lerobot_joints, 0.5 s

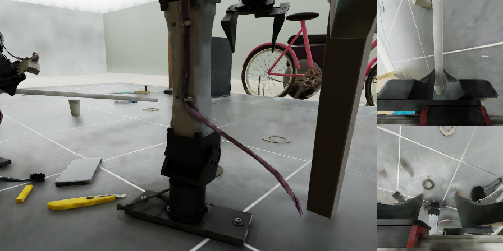R joints -11 86 110 -88 -4 -9, 273 -358 302, 44 -1 -90, -2 -100 0, 87. L joints 43 81 59 -28 19 82, 295 558 155, 67 18 -72, -47 -64 -61, 21. Camera -363 -467 263, 89 38 -24, 39 -92 0
{"right_j1.pos": -11.1, "right_j2.pos": 86.2, "right_j3.pos": 110.4, "right_j4.pos": -88.2, "right_j5.pos": -4.2, "right_j6.pos": -9.3, "right_grip.pos": 100, "left_j1.pos": 43.3, "left_j2.pos": 80.6, "left_j3.pos": 59.5, "left_j4.pos": -28.2, "left_j5.pos": 19.0, "left_j6.pos": 81.5, "left_grip.pos": 24}

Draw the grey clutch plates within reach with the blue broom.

{"right_j1.pos": -11.1, "right_j2.pos": 86.2, "right_j3.pos": 110.4, "right_j4.pos": -88.2, "right_j5.pos": -4.2, "right_j6.pos": -9.3, "right_grip.pos": 100, "left_j1.pos": 39.9, "left_j2.pos": 89.4, "left_j3.pos": 68.7, "left_j4.pos": -30.0, "left_j5.pos": 9.8, "left_j6.pos": 80.2, "left_grip.pos": 0}
